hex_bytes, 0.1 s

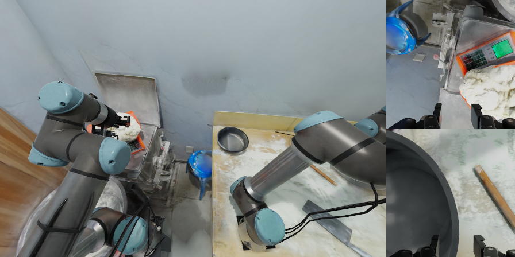R 911 700 456, 20 98 0, -98 20 1, 46. L -307 471 430, -1 86 51, -100 3 -6, 40. Camera 901, 1 75 66, 100 -1 0

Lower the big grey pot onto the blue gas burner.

80080182080080080078E8008008008008008008C2
